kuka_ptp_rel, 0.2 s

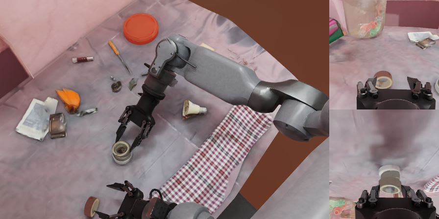R joints -37 78 15 58 159 -7 85, 448 20 50, -14 80 -59, -99 -17 2, 49. L joints 56 -58 38 -105 -49 -9 -87, 363 159 68, 76 36 -54, 42 -91 -2, 71. Camera 116 171 968, 33 -31 -89, -69 -73 0

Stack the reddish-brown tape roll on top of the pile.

R: PTP_REL {A1 -0.03, A2 -0.03, A3 -0.06, A4 0.08, A5 0.05, A6 0.06, A7 -0.01}
R: GRIP(6.1)
L: PTP_REL {A1 3.25, A2 -1.17, A3 -3.00, A4 0.69, A5 3.65, A6 -0.10, A7 0.63}
L: GRIP(72.3)
